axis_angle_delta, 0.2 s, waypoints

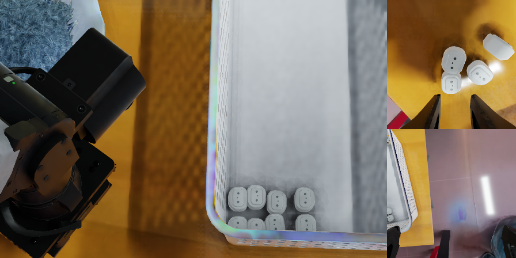R 273 -270 300, 45 1 -89, 2 -100 0, 90. L 168 162 30, 1 1 -100, 94 -34 0, 26. Camera 25 -6 770, 33 10 -94, 29 -96 0

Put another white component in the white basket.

right position: 0.0 0.0 0.0
left position: -0.2 -0.1 -1.3; rotation: -0.22 0.03 -0.98 0.8; gripper: 2.5
